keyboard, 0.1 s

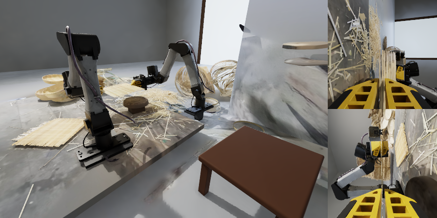R -206 233 939, -77 7 -63, 4 100 5, 2. L -373 237 830, 34 20 92, 16 -98 15, 6. Camera 458, 0 40 92, 100 0 0

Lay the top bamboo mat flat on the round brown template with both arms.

R> d12 f5 s1 e1 x2 L> d10 f4 w2 e1 x6
